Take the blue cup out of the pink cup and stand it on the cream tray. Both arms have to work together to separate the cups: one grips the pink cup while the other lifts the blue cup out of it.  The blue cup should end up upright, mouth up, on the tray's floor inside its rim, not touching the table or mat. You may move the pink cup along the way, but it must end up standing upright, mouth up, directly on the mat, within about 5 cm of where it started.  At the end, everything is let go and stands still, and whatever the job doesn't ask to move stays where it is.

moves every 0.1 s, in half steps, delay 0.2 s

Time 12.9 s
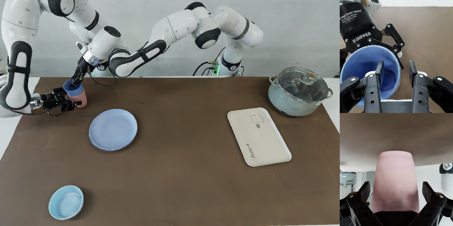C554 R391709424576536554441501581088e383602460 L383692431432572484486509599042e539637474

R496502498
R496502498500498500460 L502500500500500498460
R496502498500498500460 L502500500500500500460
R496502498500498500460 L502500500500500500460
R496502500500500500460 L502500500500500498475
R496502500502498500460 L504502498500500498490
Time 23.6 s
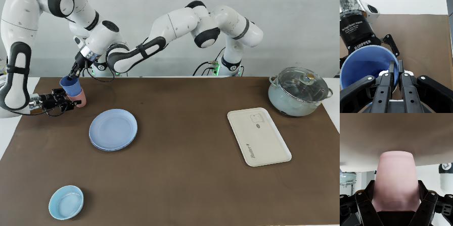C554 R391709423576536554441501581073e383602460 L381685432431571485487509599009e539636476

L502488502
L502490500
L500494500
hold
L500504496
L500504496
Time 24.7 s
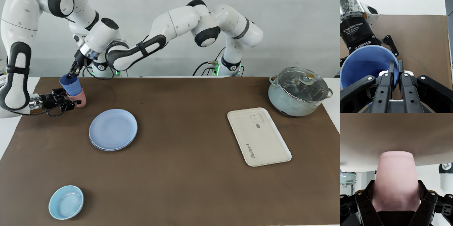C554 R391709423576536554441501581073e383602460 L381684433432572485487508599009e539635476

hold
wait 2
L498492496
L500484494
L500474494
L502466494
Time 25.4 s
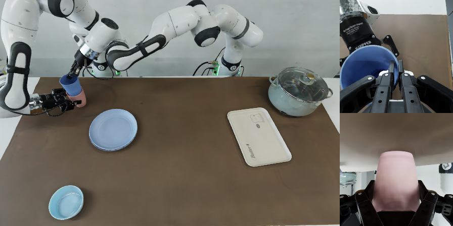C554 R391709423576536554441501581073e383602460 L381683432432572485487509599009e539635476

L502456496
L504448498
L506436502
L508430504
L518432499
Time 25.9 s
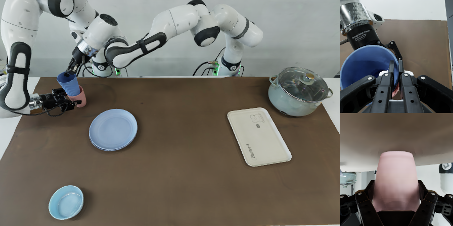C554 R391709423576536554441501581073e383602460 L381677431431571484486509599009e539635477

L528436491
L551450476
L571462463
L592478455502492496491
L604490454500484494491
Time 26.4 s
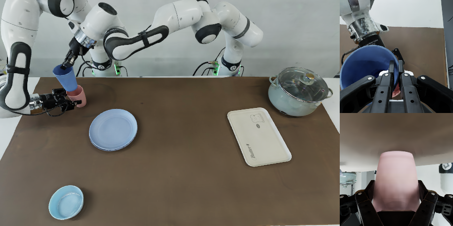C554 R391709423576536554441501581073e383602460 L383665428431570484486509599009e541631477

L607496462500478496491
L609502468502472496491
L613506466500470496491
L617510464500468496491
L619510462500468496491
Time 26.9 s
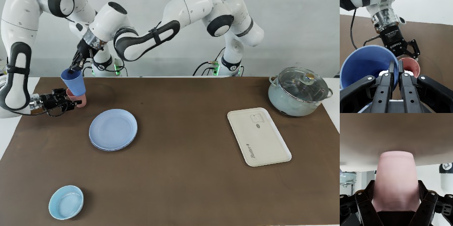C554 R391709423576536554441501581073e383602460 L396662418433571478477509597009e550620474

L621512464500468498491
L621512464498470498491
L619512466498470498491
L619514468498470498491
L619514470498468498491
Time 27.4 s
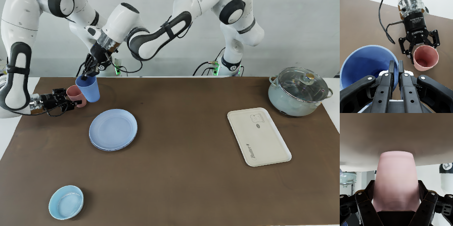C554 R391709423576536554441501581073e383602460 L412663408438571467460508591009e559609478

L619514474498470498491
L619514476498470498491
L617514478498470498491
L615514480496470498492
L615514484496470500491
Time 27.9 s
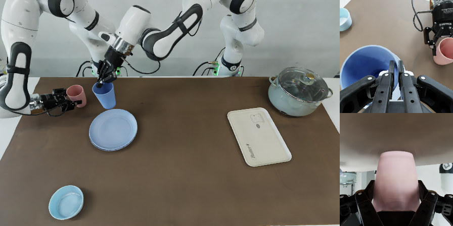C554 R391709423576536554441501581073e383602460 L430664399446572456444508582009e566602482

L613514486498472500491
L615516488498472500491
L615516488498472500491
L615516488498472500491
L614516492500472500491
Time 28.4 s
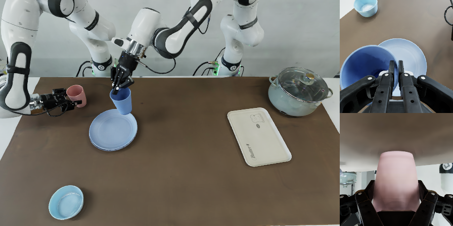C554 R391709423576536554441501581073e383602460 L447666391456571446429509570009e572597486

L614516494500472500491
L614518494500472500491
L616518496498472498491
L616518496498472498491
L618518498500470498491
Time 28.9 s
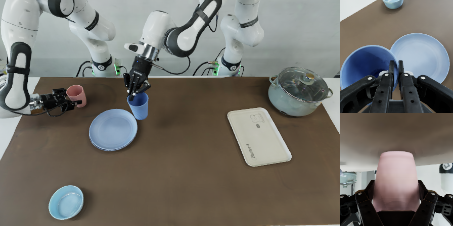C554 R391709423576536554441501581073e383602460 L464667384465571439418508557009e577593490

L618518498500470498492
L618518500500470498491
L618516500498472498491
L618516500498472498491
L620516500498472498491
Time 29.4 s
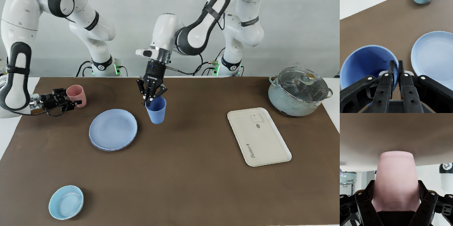C554 R391709423576536554441501581073e383602460 L482670378477571434409508541009e582591493

L620518502498472498491
L620518502498472498491
L618516504498472498491
L618516506498472498491
L618514506496472498492
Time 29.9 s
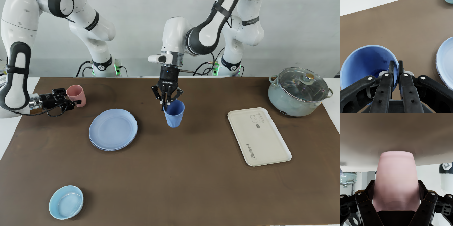C554 R391709423576536554442501581073e383602460 L500672374489572431403509524009e587589495

L618514508496472500491
L618514510496472500491
L616514510496472498491
L616514512496472498491
L614514512496472498492
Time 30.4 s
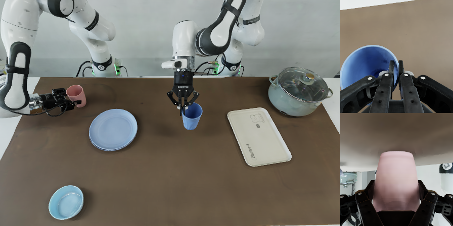C554 R391709423576536554442501581073e383602460 L519674370502572430401508506009e591587497

L614514512496472498492
L616514514496472498491
L616514514496474498491
L613512516496474498491
L613512516496474498491
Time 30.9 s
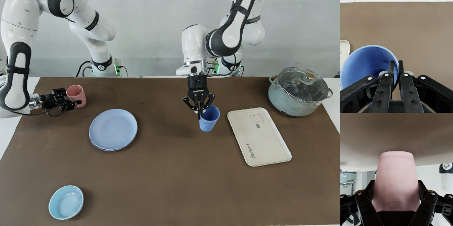C554 R391709423576536554442501581073e383602460 L538676368515572432401509488009e595587499

L613512518494474498491
L611512518494472498492
L611512520494472498491
L611512522496474498492
L609512522494474498491
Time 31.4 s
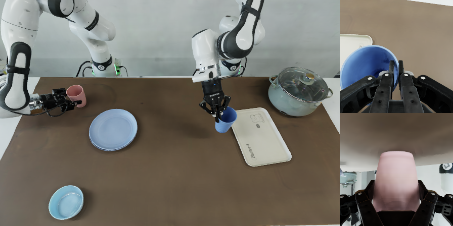C554 R391709423576536554441501581073e383602460 L557678366527572436405509470009e597586500

L611512522494474498492
L609514524494474498492
L607516526496474498492
L607518526496474496492
L605522526494482496492
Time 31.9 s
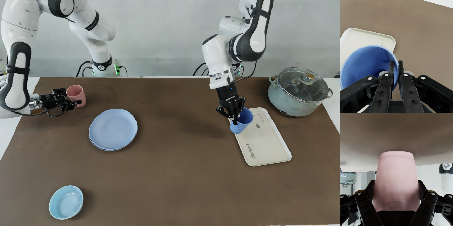C554 R391709423576536554441501581073e383602460 L576680366537572442412508454009e600586501

L603526526494490496492
L595538528494496498492
L579544529
L557540528
L535542527
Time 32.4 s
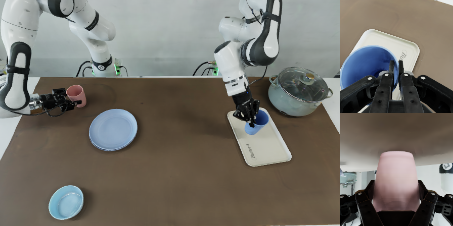C554 R391709423576536554441501581073e383602460 L594684366545571446418510444009e602586501

L521542525
L511544522
L509544520
L507542516
L508540512
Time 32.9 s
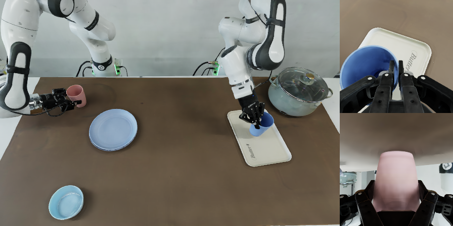C554 R391709423576536554441501581073e383602460 L601690368545571446418509444009e603586500

L506540510
L504542510
L504542510
L502540510
L502532510
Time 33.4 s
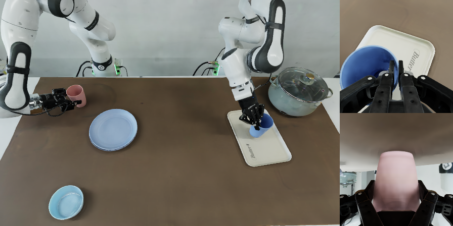C554 R391709423576536554441501581073e383602460 L602694368545571445418509444009e602586499

L500526510
L500522510
L500520510
L500520510
L500518512
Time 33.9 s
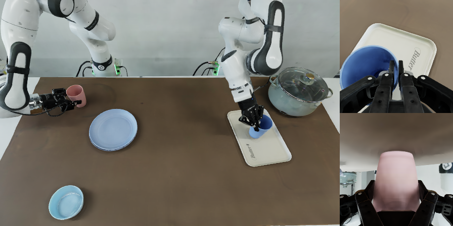C554 R391709423576536554441501581073e383602460 L602696368545571445418509444009e602586498

L500514510
L498506506
hold
L498496498
L498496498
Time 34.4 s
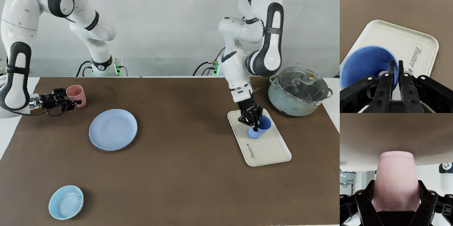C554 R391709423576536554441501581073e383602460 L603699370544571444417508445009e602586497

L500496498
L502496498
L502496498
L500496498
L500496498
L500496498
L500496498
R500500500500500498516 L500496498500500500538
R500500500500500498516 L500496500500500500538
R500500500500500500516 L500496500500500500538
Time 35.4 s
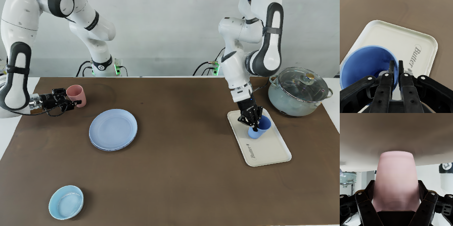C554 R391709423576536554441501581073e383602460 L602698370544570444417508445009e602586497

R500502498500500500512 L500496502502500498527
R490498492 L498484508502500498515
R482494487 L493472514
R465486475 L485446525
R451482466 L479424537
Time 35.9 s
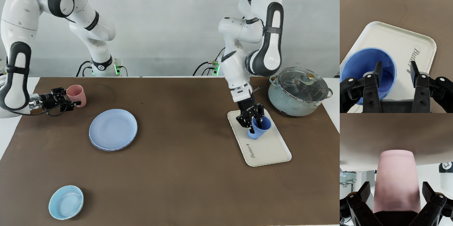C554 R391708423576536554441501581088e383602460 L602697369544570444417508445047e602586498

R440480458 L472412553
R436482454 L468410567
R438478456 L463426585
R442474456 L458442599506500502500
R453470464 L460458599506500502500
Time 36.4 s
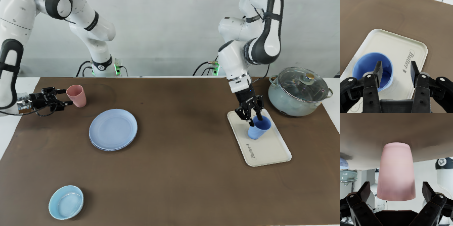C554 R383702418576537554441503581088e381604459 L597684372545568443417508445047e604585506

R463470471 L465470593508500502500
R473474477 L473480581508502500500
R481482481 L480488567508502500500
R485486485 L490496550508502502500
R486490487 L497504540510500502500
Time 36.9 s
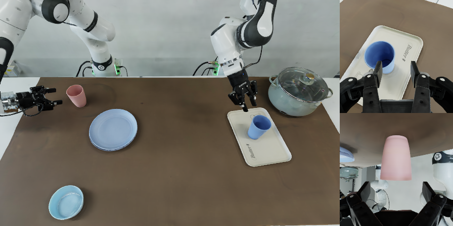C554 R376694413576537554441503581088e378606457 L590675383545568442417507444047e608585519

R486492489 L501508532510500502500
R488492490 L501508528510500500500
R488492492 L499508528508502500500
R488492492 L499508526508502500500
R488492492 L499504524506502502500
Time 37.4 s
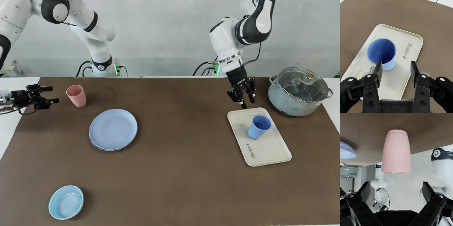C554 R374690412576537554441503580088e378606457 L589674385545568442417507444047e609585522

R490498492 L499500518
R492502492 L502498510
R494508494 L502498504
R496510494
R496510494 L500502496
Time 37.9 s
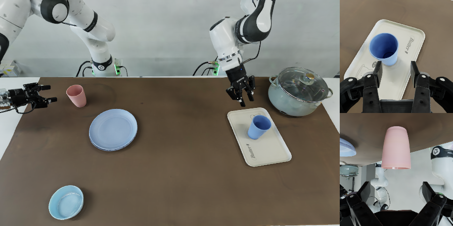C554 R373688411575537554441503580088e377606457 L589675389544570444417509445047e611585524

R496510494 L498502496
R496510494 L498502496
R496508496 L498502496
R498504496 L498502496
L498502496
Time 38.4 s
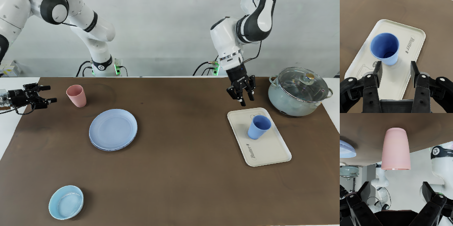C554 R373689411576536555441501581088e377607457 L589675389544570444417508445047e611585524

R502496498 L498502496
R504496498 L498502496
R504496498 L498502496
R504498498 L498502496
R504498500 L498502496
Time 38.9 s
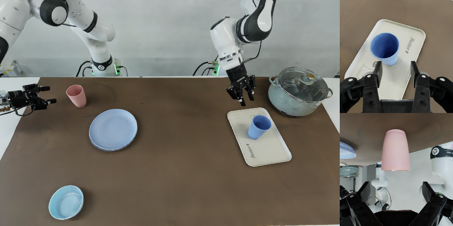C554 R372689410576536555441501581088e376608456 L589675389544570444417508445047e611585524

R504498500 L498502496
L498502496
L498502496
L498502496
L498502496
L498502496
L498502496
L498500496
L498500496
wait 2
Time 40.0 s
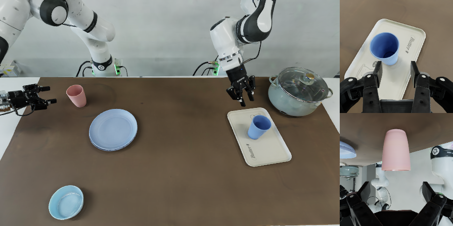C554 R373689410576536555441501581088e376608456 L589675389544570444417509445047e611585524

hold
hold
hold
hold
hold
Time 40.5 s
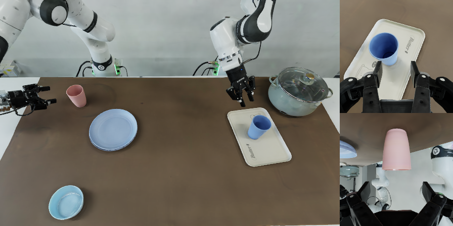C554 R373689410576536555441501581088e376608456 L589675388544570444417509445047e611585524

done
